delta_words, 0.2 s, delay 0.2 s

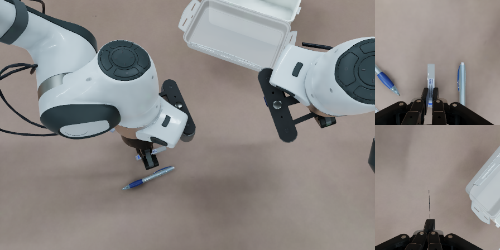R 244 640 370, 12 89 44, -34 -38 86, 1. L -84 776 301, -1 100 -1, 37 0 -93, 10. Camera 799, 1 90 43, 100 -1 0

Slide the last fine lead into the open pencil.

R right 0 tipaway 0 close 1 L right 4 down 7 away 1 ccw 1 close 1
